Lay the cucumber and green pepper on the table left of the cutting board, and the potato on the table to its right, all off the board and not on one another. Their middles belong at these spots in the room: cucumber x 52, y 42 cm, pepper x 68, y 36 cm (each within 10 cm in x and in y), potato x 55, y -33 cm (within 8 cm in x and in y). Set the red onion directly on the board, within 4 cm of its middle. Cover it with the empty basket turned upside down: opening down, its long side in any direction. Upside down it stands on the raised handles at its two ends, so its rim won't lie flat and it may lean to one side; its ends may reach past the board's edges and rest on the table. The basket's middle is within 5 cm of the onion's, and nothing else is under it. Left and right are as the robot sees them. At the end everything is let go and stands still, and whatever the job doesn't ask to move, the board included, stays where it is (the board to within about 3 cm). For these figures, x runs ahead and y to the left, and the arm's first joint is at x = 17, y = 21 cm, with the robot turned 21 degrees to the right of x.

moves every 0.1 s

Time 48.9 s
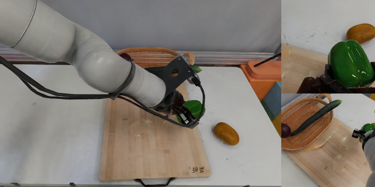C548 R540621340563573526537501407072e429491291

R472503508500503500490
R452505515499504500490
R441506518499505499490
R435507520498505499490
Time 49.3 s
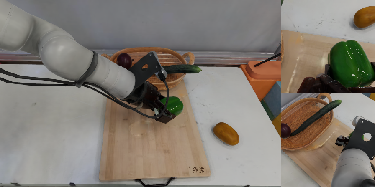C548 R520623346564574521529502404072e406496301

R434507519498505499490
R434506520498505499490
R434506520498506498490
R437504521499505498490
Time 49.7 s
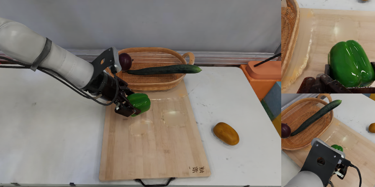C548 R493627353566574514519501402072e370511309

R460502514499502498490
R463501513499502498490e450541499
R472502509500503500490
R463502513499503499490
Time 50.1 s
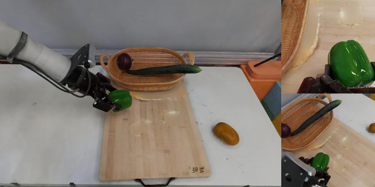C548 R479628357567574510515500401072e350526309

R471502510500503499490
R463502514499503498490
R471502509500503500490
R461503514499503499490
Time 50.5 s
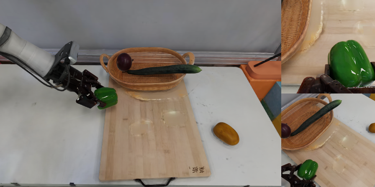C548 R465629361567574506509500400072e338539307

R470502509
R461503514499502499490
R471502509
R462504514500503499490
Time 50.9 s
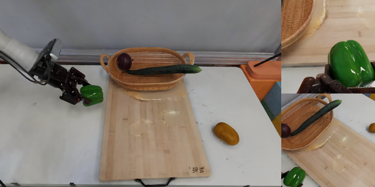C548 R451630365568574503504500400072e331549304

R471503509500503500490
R460504515499503499490
R445505517500506500490
R433507522500505499490
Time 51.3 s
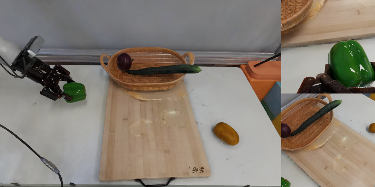C548 R435632370568574498497501400072e327557303

R433508522499505499490
R437509520499505500490
R461507513499503501490
R470519510499502500490
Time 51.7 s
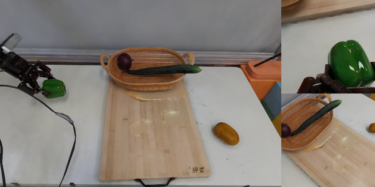C548 R411635377568573493489501401072e327562306

R467531509499504500490
R475539507
R491536501
R499521499
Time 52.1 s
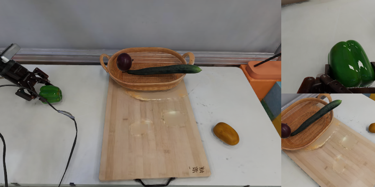C548 R404647380568573491487500401072e328566310

R500510498
R501503499500500500521
R500501500500500500521
R500501500500500500518
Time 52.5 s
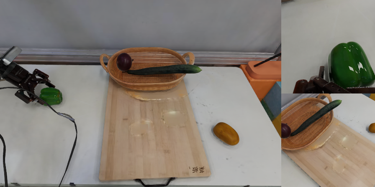C548 R404649379568573491487500401090e328566310

hold
hold
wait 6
R495486500
R490472501
